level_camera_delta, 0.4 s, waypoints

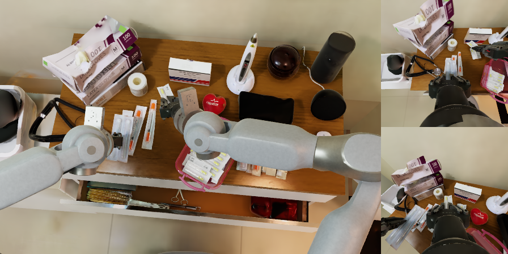R -73 1193 479, -35 73 59, 92 16 34, 15. L -216 1195 366, 4 93 38, 100 0 -10, 16. Camera 1305, 0 95 31, 100 0 0

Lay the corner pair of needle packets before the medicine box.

R480548570511475486485 L500500500500500500484
